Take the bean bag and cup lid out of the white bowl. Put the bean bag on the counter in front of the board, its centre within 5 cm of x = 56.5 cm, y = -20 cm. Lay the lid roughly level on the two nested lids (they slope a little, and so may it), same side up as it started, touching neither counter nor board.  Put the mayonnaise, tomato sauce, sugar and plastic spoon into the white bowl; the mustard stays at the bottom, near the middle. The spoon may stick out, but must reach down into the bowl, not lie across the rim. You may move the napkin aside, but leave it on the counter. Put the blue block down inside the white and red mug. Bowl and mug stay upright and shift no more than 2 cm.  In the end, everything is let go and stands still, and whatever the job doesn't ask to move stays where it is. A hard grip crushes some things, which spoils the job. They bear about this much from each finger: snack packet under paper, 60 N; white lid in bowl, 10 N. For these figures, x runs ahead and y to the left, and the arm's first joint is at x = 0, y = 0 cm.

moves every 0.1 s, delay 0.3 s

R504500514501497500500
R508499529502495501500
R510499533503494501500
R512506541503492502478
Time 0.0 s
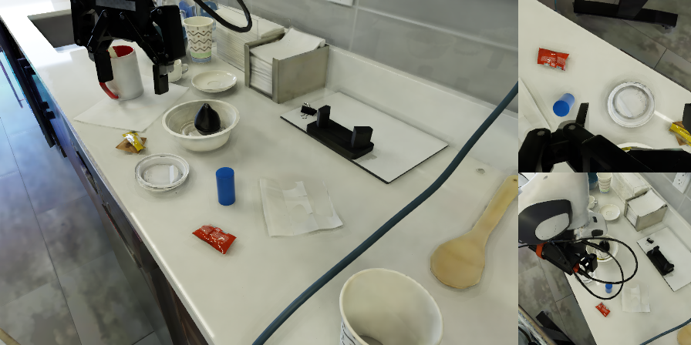C539 R457555356493599484408500539089e395445277

R513514544504491502478
R513521548504489503481
R511518539503491503492
R512519540503491503500
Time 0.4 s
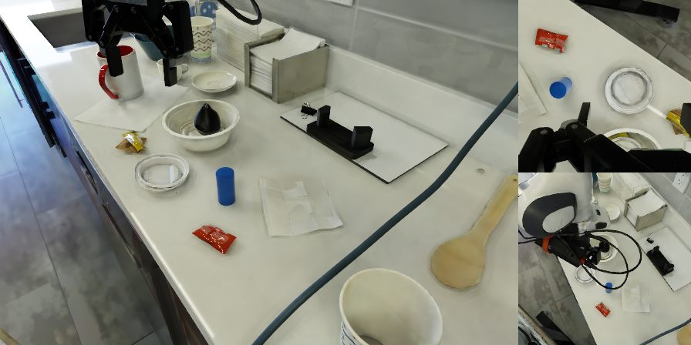C539 R459555364495599487406499534081e398444281

R513519542504490502500
R514520546505489502500
R512516538504491502500
R512517539504491502500
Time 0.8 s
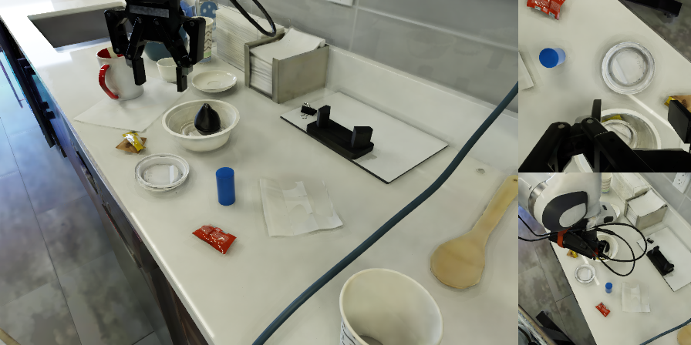C539 R461561374494599489403497525067e404444291

R513518542505491502500
R514519545506490501500
R512517539505491501500
R511516536504492501500
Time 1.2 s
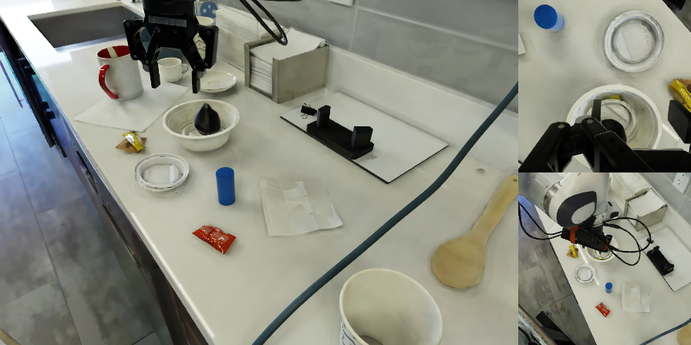C539 R464567384494600492401495516067e410445301

R510513532503493501500
R509511530503493501500
R507509527503494501500
R506507524503495501500
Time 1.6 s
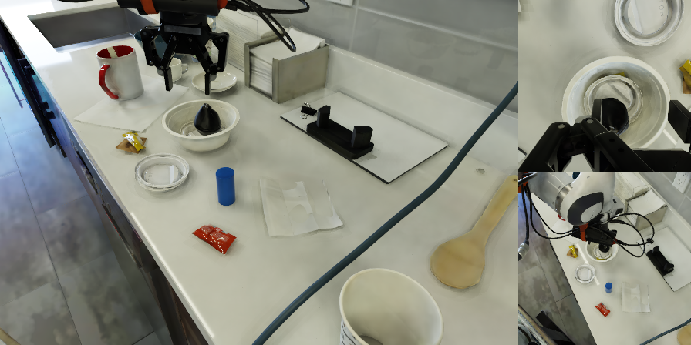C539 R467572394494600496400494508067e414448309

R505505521503496501500
R505504519503496500500
R504503517503496500500
R504503516503496500500
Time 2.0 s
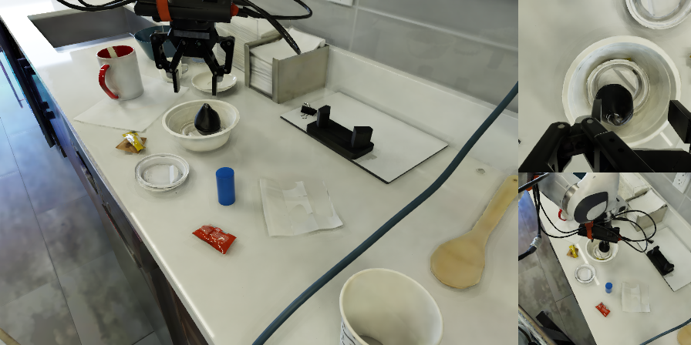C539 R469575399493600497400493503067e417450315

R503503516503497501500
R503502514502497501500
R502501512
R502500510
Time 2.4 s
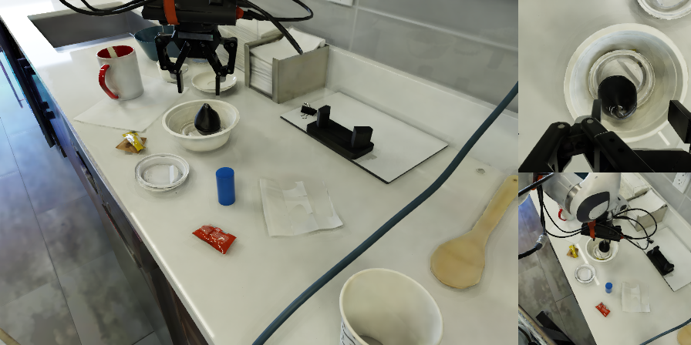C539 R470577402494600498400494500067e418451317

R501499508
R501498507
R501498507
R501498506
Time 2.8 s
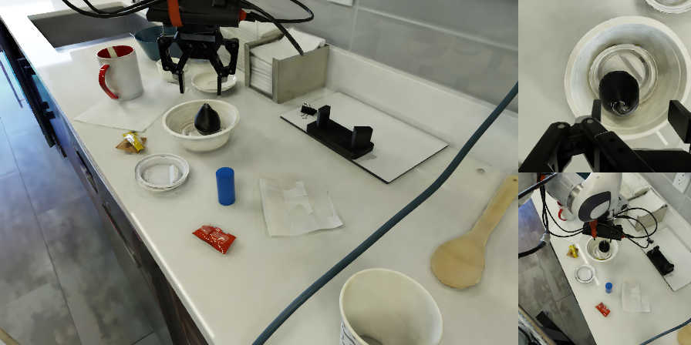C539 R470578404493600498400493499067e419452319

R500499504
hold
hold
hold
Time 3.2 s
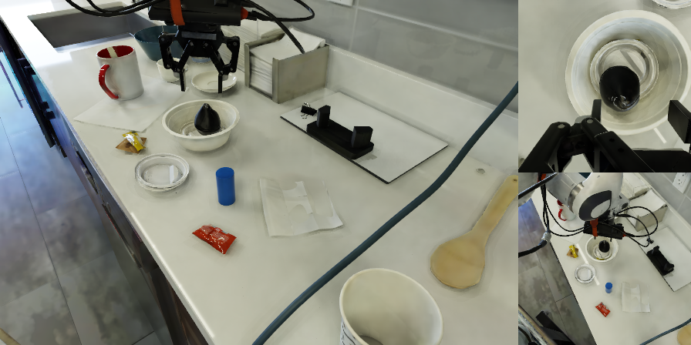C539 R471577405493600499400493498067e419452319

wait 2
R501508500500507500500
R501515501500513500500
R503523501500519499500
R504527501500522499500
R503531499500517499500
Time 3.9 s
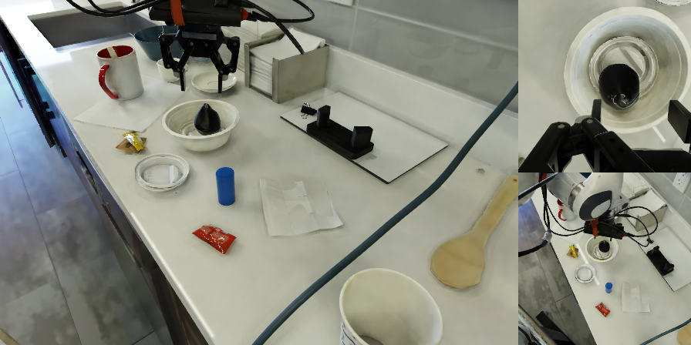C539 R470578406492600500400492499067e419452320

R502530498500512499500
R501527497500508499500
R501522497500506499500
R501517497500505499500
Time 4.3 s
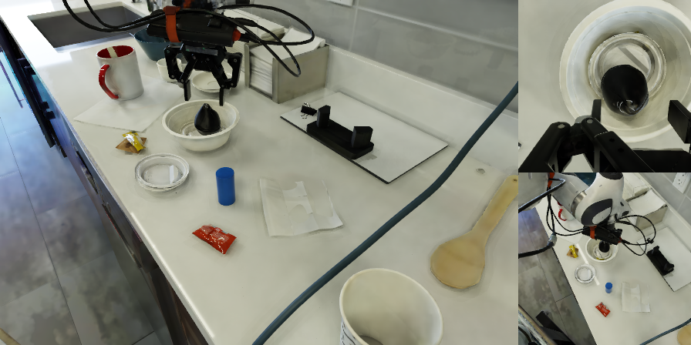C539 R471585407492600501401492515067e421454323

R500511497500505499500
R500509497500504499500
R500508497500503498500
R500509497500503498500
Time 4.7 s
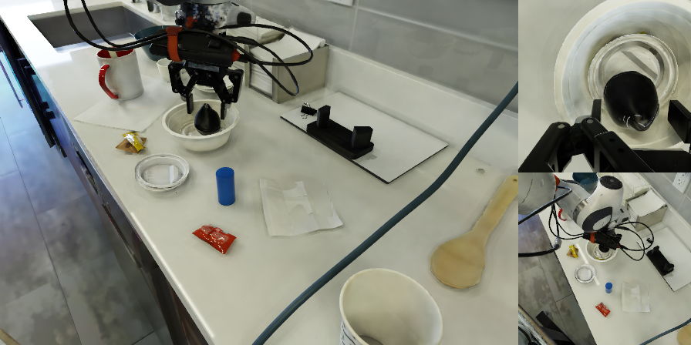C539 R471592407492600501402492518067e423457327

R500509497500503499500
R500509496500503499500
R500507497500503499500
R500505497500503499500
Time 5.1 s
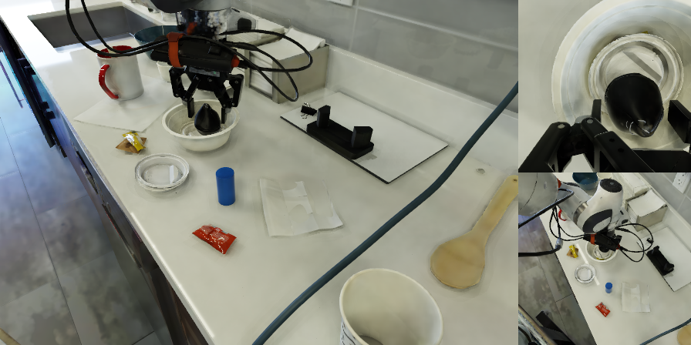C539 R471594407492600501402492519067e424458328

R500503497
R500501497
R500501497
R500501497
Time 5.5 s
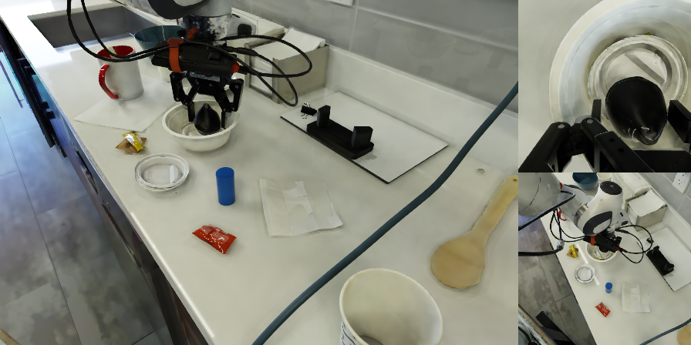C539 R471596407492600501402492520067e424459329

R499500497
R499500497500501499460
R500499498500500499460
R500498498500500499460
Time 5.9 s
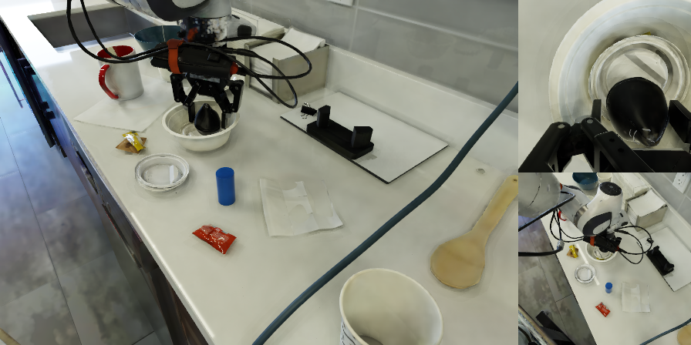C539 R471597407492600502403492521067e424459329

R500498498500499500460
R500498498500499500460
R500498498500499500460
R500498498500499500460
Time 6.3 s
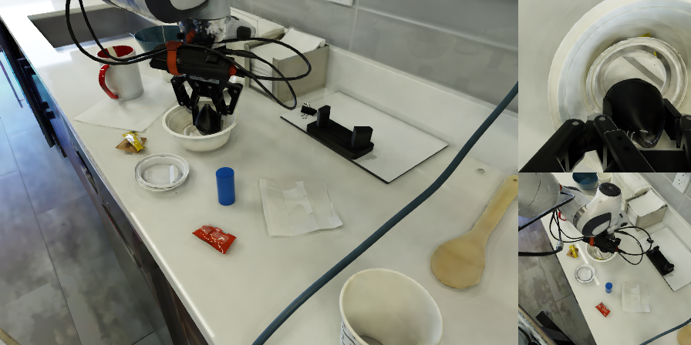C539 R471597407493600502403493522050e424459329

R500498498
R500498499
hold
hold
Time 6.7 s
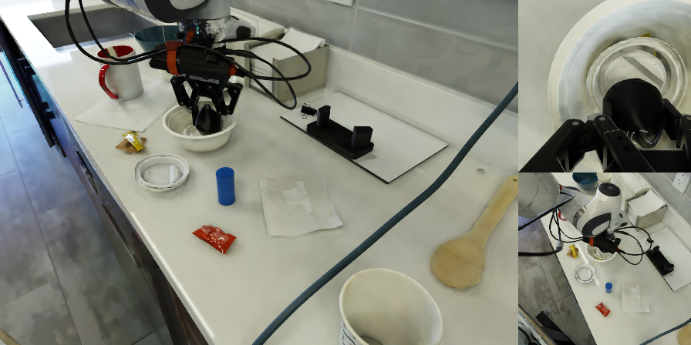C539 R471597407493600502403493522050e424458329

hold
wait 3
R503500502
R506500505
R506500506
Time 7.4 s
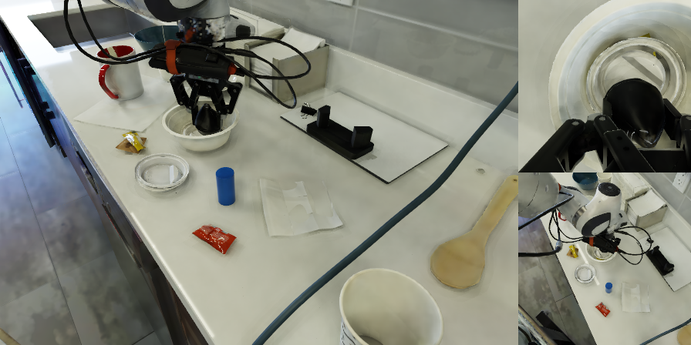C539 R471597406493600502403493522050e424458329

R507500506
R506499505
R505498504
R509477501
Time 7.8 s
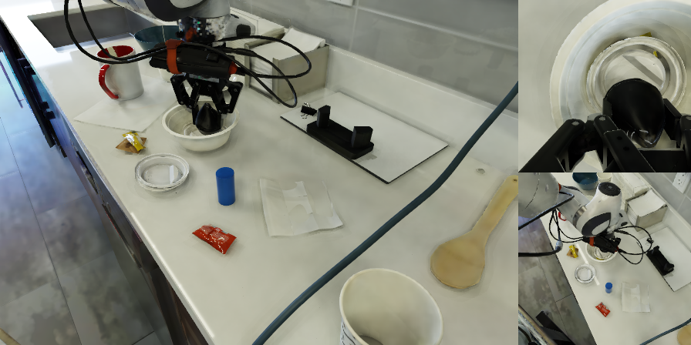C539 R471596407493600502403493521050e424458329

R512456498
R526445488499501500490
R537442479499501499490
R542455473
